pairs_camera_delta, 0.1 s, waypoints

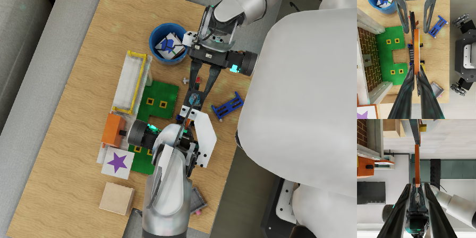R 34 -40 741, -28 90 34, 95 31 -5, 17. L 15 14 727, 15 -31 94, 94 33 -4, 6. Camera 955, 0 -18 -98

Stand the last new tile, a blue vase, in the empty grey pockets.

R: position x=-2 y=+4 z=+1 rotation rx=+0.1 ry=+0.0 rz=+0.6 grip=+1 | L: position x=+1 y=+0 z=+0 rotation rx=+0.2 ry=-0.3 rz=-0.5 grip=-6
